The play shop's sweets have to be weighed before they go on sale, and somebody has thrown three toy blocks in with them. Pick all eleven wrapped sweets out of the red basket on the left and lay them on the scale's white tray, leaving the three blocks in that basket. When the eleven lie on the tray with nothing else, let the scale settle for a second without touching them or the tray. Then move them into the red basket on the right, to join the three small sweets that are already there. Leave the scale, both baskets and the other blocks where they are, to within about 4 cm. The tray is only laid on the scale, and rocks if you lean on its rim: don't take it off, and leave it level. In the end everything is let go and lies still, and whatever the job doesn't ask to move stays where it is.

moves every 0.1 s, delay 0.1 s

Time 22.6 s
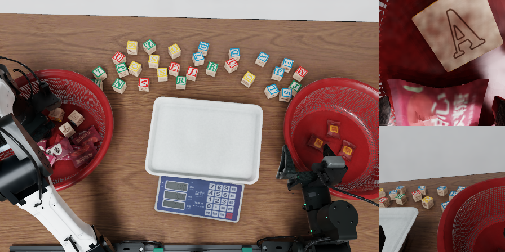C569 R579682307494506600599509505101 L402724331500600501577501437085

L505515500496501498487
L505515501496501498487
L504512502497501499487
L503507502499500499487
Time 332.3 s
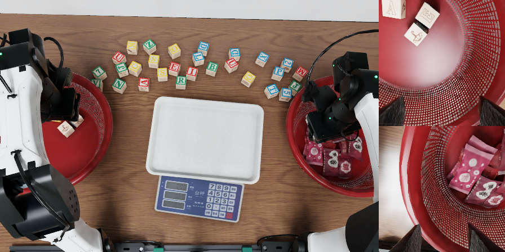C569 R589685314503600498597498525039 L433685323500600500600500501062

R497493499502500503500
R497494498
R496494498
R496494498
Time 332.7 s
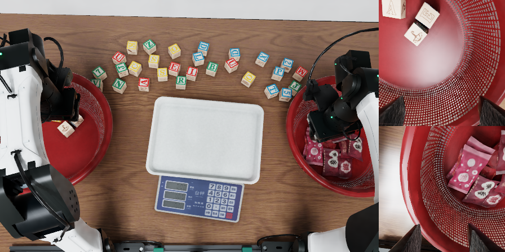C569 R589684314503600499597498525039 L433685323500600500600500501062

R497494499
R498494499
R499495500
R499497500
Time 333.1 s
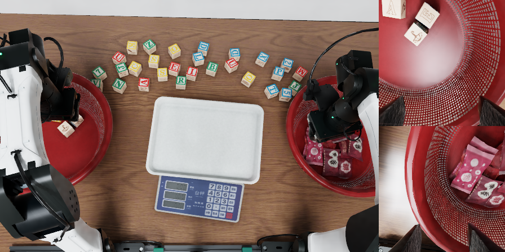C569 R589683314500600499597500525039 L433685323500600500600500501062

hold
hold
hold
hold
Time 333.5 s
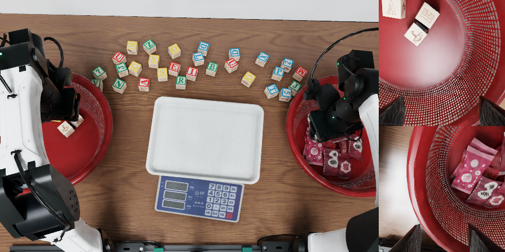C569 R588683314500600500597500525039 L433685323500600500600500501062

hold
hold
hold
hold
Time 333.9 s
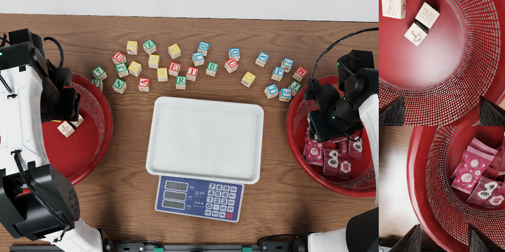C569 R588683314500600500597500525039 L433685323500600500600500501062

hold
hold
hold
hold
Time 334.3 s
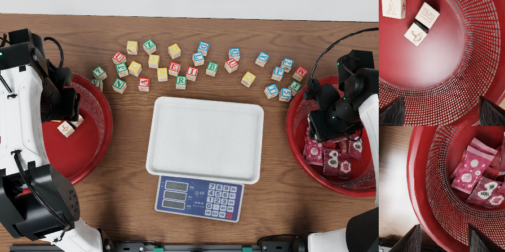C569 R588683314500600500597500525039 L433685323500600500600500501062

hold
hold
hold
hold
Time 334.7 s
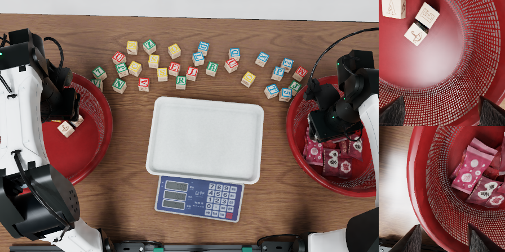C569 R588683314500600500597500525039 L433685323500600500600500501062

done
